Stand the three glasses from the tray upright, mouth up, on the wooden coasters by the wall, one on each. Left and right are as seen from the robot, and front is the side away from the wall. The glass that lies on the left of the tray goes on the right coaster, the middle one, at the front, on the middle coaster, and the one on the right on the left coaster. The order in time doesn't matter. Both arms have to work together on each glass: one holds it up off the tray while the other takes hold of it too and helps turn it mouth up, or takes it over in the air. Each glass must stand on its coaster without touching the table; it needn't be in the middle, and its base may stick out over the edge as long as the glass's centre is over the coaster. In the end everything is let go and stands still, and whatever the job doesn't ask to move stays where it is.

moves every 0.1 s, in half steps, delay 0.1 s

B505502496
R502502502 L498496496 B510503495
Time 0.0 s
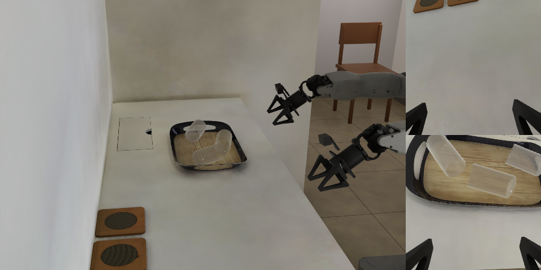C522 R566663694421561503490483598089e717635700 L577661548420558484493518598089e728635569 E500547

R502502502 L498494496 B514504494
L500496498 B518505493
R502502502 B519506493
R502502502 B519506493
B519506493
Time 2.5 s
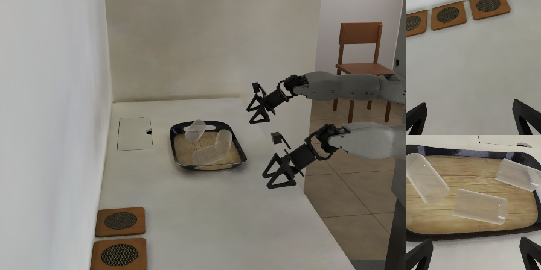C522 R544663698421561510499483598089e695635691 L542661552419558491501518598089e695635559 E500547

B519506493
B519506493
B519506493
B519506493
B519506493
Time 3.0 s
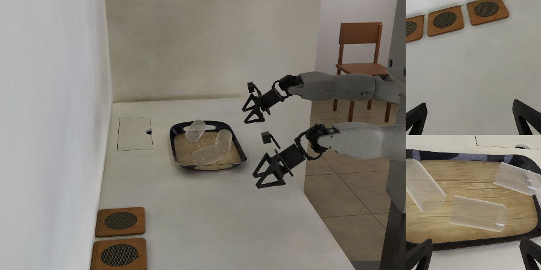C522 R540663699421561511500483598089e690635690 L535661553419558492503518598089e688635558 E500547

B519506493
B519506493
B519506493
B519507494
B519507494
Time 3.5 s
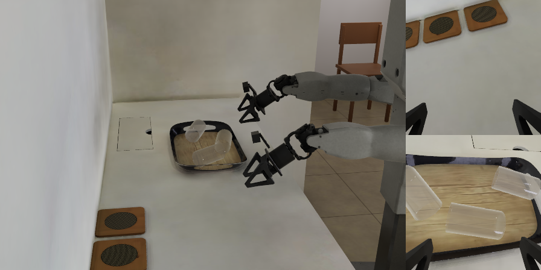C522 R535663700422561513502483598089e686635688 L528661554419558494505518598089e680635556 E500547

B519507493
B519506493
B519506493
B519506493
B519506494
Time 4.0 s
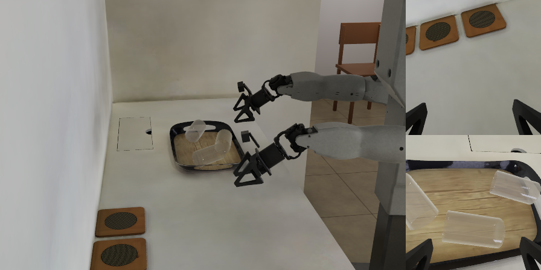C522 R530663701422561514504483598089e681635686 L521661555419558495507518598089e673635555 E500547

B519506493
B519506493
B519506493
B519507493
B519507494
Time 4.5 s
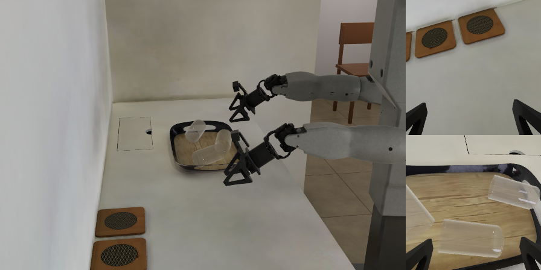C522 R526663702422561515506483598089e676635685 L513661557418558497509518598089e666635553 E500547

B519507494
B519506493
B519506493
B519506493
B519506493
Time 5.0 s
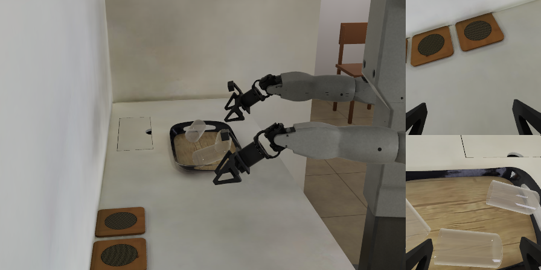C522 R521663703422561517508483598089e671635684 L506661558418558498510518598089e659635552 E500547

B519506493
B519506494
B519507494
B519507493
B519507493
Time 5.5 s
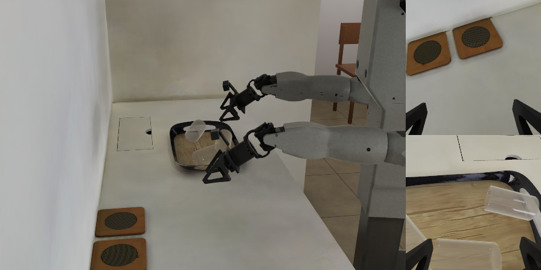C522 R516663705423561518509483598089e666635682 L499661560418558500512518598089e651635551 E500547

B519506493
B519506493
B519506493
B519506493
B519507493
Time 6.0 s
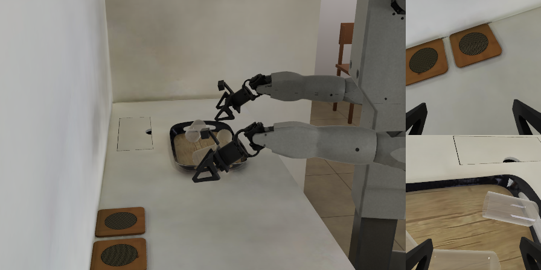C522 R512663706423561520511483598089e661635681 L492661562418558501514518597089e644635550 E500547

B519507494
B519507494
B519506493
B519506493
B518506493
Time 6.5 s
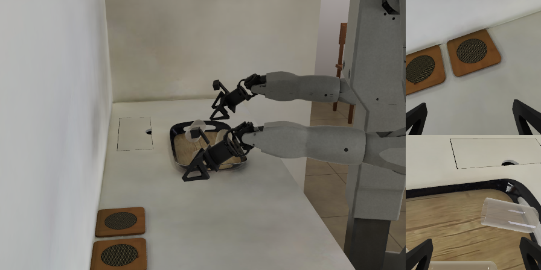C522 R507663708423561521513483598089e656635680 L485661563418558503516518597089e637635549 E500547

B518506493
B518506493
B519506493
B519507493
B519507494
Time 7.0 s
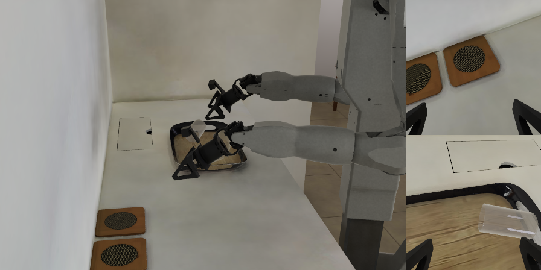C522 R503663709424561522515483597089e651635679 L478661566418558504517518597089e629635549 E500547

B519507494
B519506493
B519506493
B519506493
B514505495
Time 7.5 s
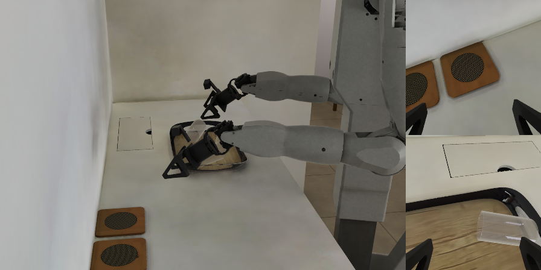C522 R499663711424561524516483597089e646635678 L471661568419558506519518597089e622635548 E500547

B509504498
B505502499
hold
hold
hold
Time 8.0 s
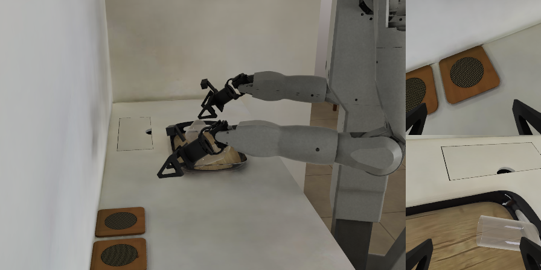C522 R496663711424561524517483597089e643635678 L467661568419558506520518596089e619635548 E500547

hold
R498498498e500500502
R493496493500496502500e497500507
R483490483501492504500e494498511
R473484474501488504500e489498520
R465480466501484506500e483496530
R454468462502480510500e478494536
R451466456502476510500e475492541
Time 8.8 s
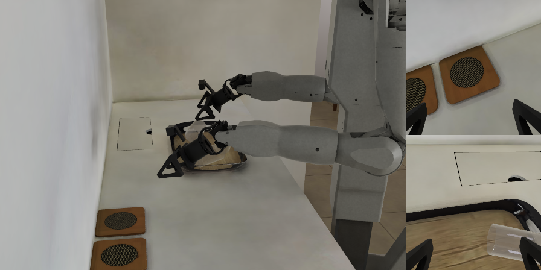C522 R492662705421559517509483598089e642634681 L467661568419558506520518596089e619635548 E500547

R451468452504474509500e472490546
R452466446504470509500e469488550
R455468443504468509500e468484557
R459470444506468509500e466482561
R463474444507466507500e463478566
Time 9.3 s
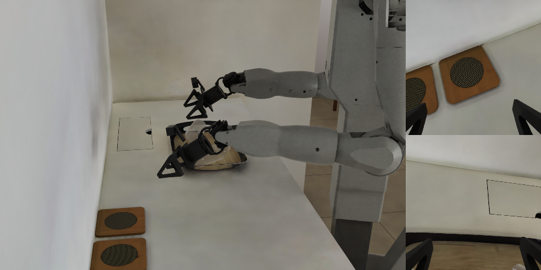C522 R481655689415552497485481597089e635632692 L467661568419558506520518596089e619635548 E500547

R470478445507464505500e462474568
R477482449509462504500e462470570
R484488458509462504500e464466572
R494496465511464502500e467462573
R501504473510464500500e467458573
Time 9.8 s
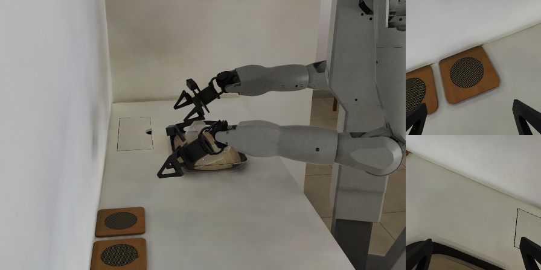C522 R476653673418550472455475586089e627625708 L467661568419558506520518596089e619635548 E500547

R509510482512462498500e469454575
R516516497513464496500e471450574
R522520510513466496500e475448574
R529524523513468494500e479444573
R535530536515470491500e482442570
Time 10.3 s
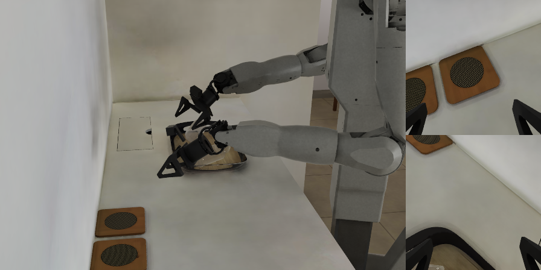C522 R480657666431555452431471566089e621616723 L467661568419558506520518596089e619635548 E500547

R538530550514472489500e484440568
R541528560514474489500e487438565
R543526571514476487500e491438563
R547526579514478487500e497438560
R548524587514480487500e500438555
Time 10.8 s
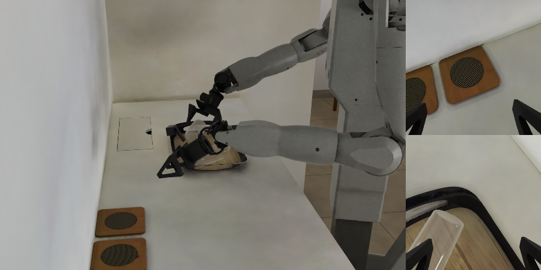C522 R494668676454568443412474541089e618602740 L467661568419558506520518596089e619635548 E500547

R551522590512482486500e503440552
R551518592512484486500e507442548
R550512595512486488500e508444543
R549508591510488488500e511446541
R549506589508492488500e513450536
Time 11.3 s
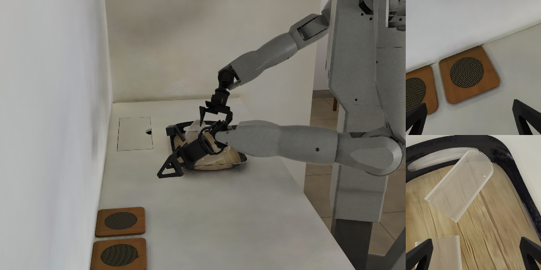C522 R508675695472578444404483524089e619589751 L467661568419558506520518596089e619635548 E500547

R546502583508492488500e512456530
R542500576508494488500e513460526
R536498567506494491500e510466523
R530498555505496493500e509470519
R524498544503498495500e509476515
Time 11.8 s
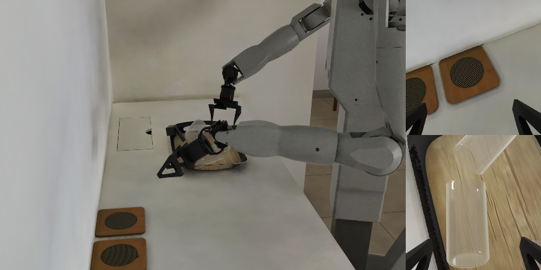C522 R520677712484583447402492517089e622580757 L467661568419558506520518596089e619635548 E500547

R518496533501498496500e506482511
R511494518e503488506
R504496509e503494504
hold
hold
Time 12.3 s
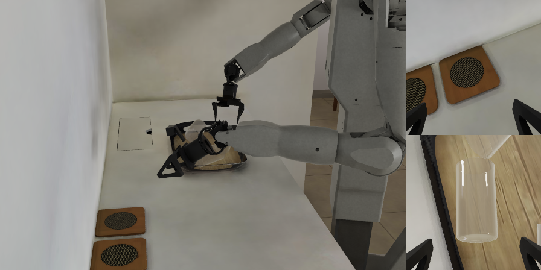C522 R523677717487584448401494515089e623577759 L467661568419558506520518596089e619635548 E500547

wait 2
R497512494
R496524489
R494546477
R492562459
R489564451
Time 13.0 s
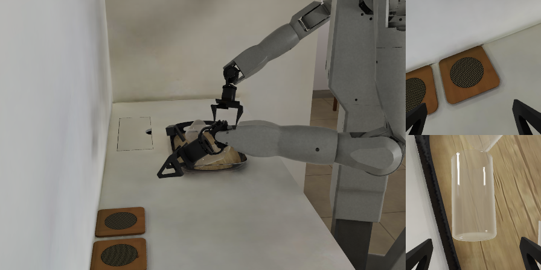C522 R522681718486585449402494516089e621579757 L467661568419558506520518596089e619635548 E500547

R495564450
R497554464
R497544472
R496528480
R497518486
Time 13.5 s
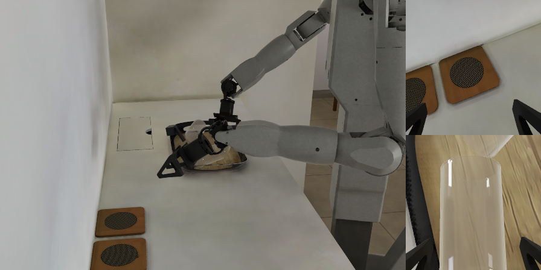C522 R520693709487584448401494516089e616587751 L467661568419558506520518596089e619635548 E500547

R501510492502500500461
R503508495502500500461
R504504497500500500475
R502504498500500500486
R502504498500500500486
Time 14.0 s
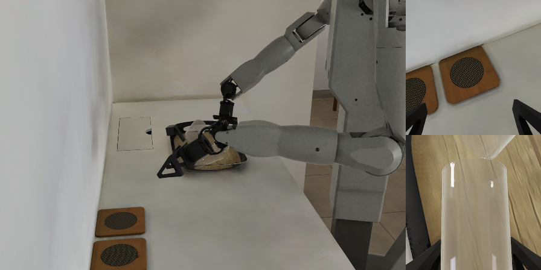C522 R519694708487584448401494515065e615588751 L467661568419558506520518596089e619635548 E500547

R503504495500500500486
R501492496 L503496508504504501500
R502482498 L504490513509508503500
R496456491494500501490 L513480528517512505500
R491432485490498502490 L521472537520516507500
R489444496492500503490 L519482527513512504500
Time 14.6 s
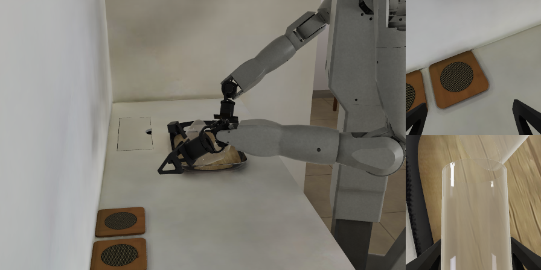C522 R520691705487583446401495515065e616587751 L469658573418555516526510596089e620635547 E500547

R481452485489500504490 L517482525511510504500
R471448465482500503490 L516476534515510505500
R467444455479498506490 L519470539517512505500
R462444448479498508490 L521476537515512503500
R463448442479498506490 L521474539515512505500
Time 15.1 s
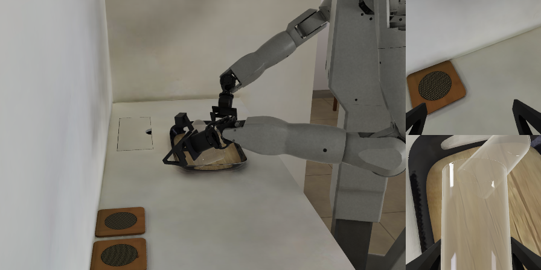C522 R517681699485576436401495516065e617585753 L473653581419549530535499594089e624634546 E500547

R464448435478498504490 L519472539515512505500
R472462458486498503490 L513484524511508502500
R472460460487498504490 L513484526511508502500
R469454455483498505490 L516478534513510504500
R463446444479498506490 L522472541515512505500
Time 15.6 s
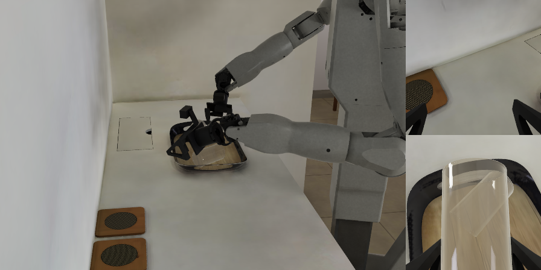C522 R511672688485566426401495516065e613587750 L476647588420543542542491590089e626634546 E500547

R472462458487498504490 L515484524511508504500
R472462458487498504490 L515484524511508504500
R471456452482498503490 L516480534513510504500
R461444444479498506490 L520472541515512503500
R470460461487498504490 L513482528511508502500
